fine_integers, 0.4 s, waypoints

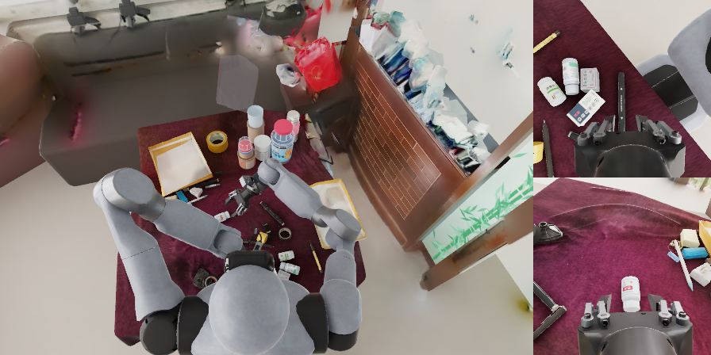R 511 119 65, -19 64 -75, 91 40 12, 60. L 208 2 89, -14 -27 -95, -89 46 0, 35. Camera -128 -25 1313, 54 -2 -84, -3 -100 0
51052,11912,6494,-13276,-21503,-6430,6005,20846,230,8871,14885,-24486,2348,3511

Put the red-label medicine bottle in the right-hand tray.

51238,11523,6262,-13341,-21667,-6333,5896,20768,385,9355,14853,-24517,2282,3526
